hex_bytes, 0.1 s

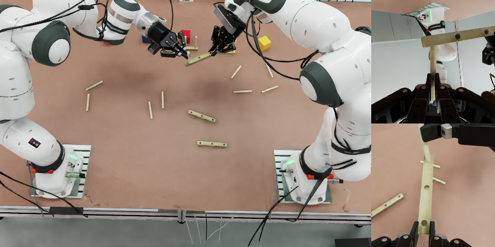R 129 927 738, -55 78 -29, -47 0 88, 17. L 17 873 678, 76 10 -65, 65 -15 74, 8. Camera 1169, 1 91 40, 100 -2 0

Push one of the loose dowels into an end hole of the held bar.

800800800800800800FFA8018187F37FB7C77A4FF2
